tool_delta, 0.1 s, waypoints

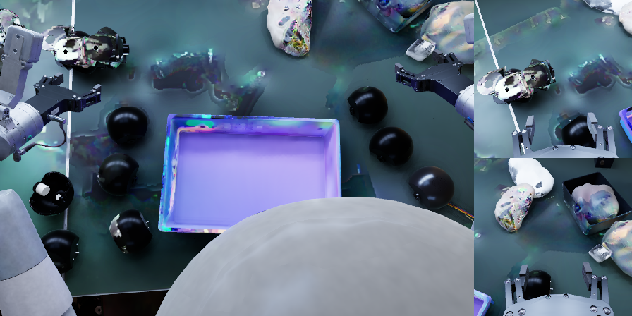R 339 699 378, -27 58 77, 94 -2 35, 71. L -296 709 339, 25 64 72, 95 -2 -32, 71. Camera 899, 0 96 27, 100 0 0

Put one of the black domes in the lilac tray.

L499508507479480518500
